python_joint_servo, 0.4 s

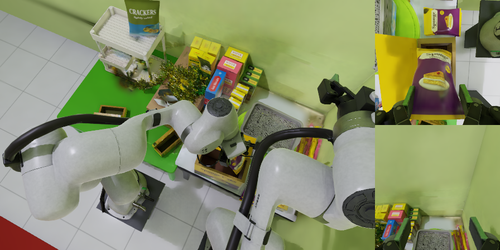R joints 0 -61 -4 -130 0 134 -2, 370 -290 741, 91 0 -42, 0 -100 0, 91. L joints -30 -29 -20 -147 -24 129 53, 254 -110 288, 1 -26 -97, -100 -7 1, 72. Camera -68 -78 1239, 35 17 -92, 43 -90 0
right.servo_j([0.009, -1.071, -0.076, -2.267, -0.004, 2.336, -0.031])
right.gripper.move(0.091)
left.servo_j([-0.524, -0.501, -0.341, -2.567, -0.427, 2.249, 0.931])
left.gripper.move(0.072)

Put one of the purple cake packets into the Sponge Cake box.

left.servo_j([-0.537, -0.492, -0.344, -2.610, -0.447, 2.326, 0.947])
left.gripper.move(0.071)
